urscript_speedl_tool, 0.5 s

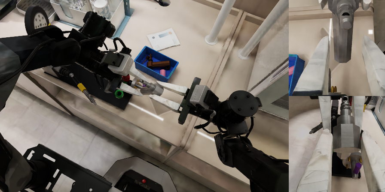R 33 460 212, -91 3 41, 40 -16 90, 28. L -8 480 233, 81 53 -26, -40 17 -90, 36. Camera 695, 0 92 39, 100 0 0

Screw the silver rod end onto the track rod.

speedl(in_tool([0.000, 0.000, 0.000, 0.00, 0.00, 0.00]), a=5) # right
rq_move(255) # right
speedl(in_tool([-0.001, 0.000, 0.031, 0.00, 0.00, -0.01]), a=5) # left
rq_move(255) # left
